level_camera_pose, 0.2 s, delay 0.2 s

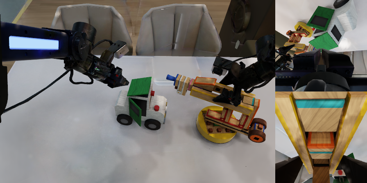R 267 516 430, -46 86 22, -44 0 -90, 67. L -37 466 427, 66 72 21, -60 34 73, 0. Camera 702, 0 76 64, 100 0 0
R567629358454586522456500410067 L491616357566572521440534573000

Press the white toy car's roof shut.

R566629356453586516468500405027 L499618362567571522439535571000
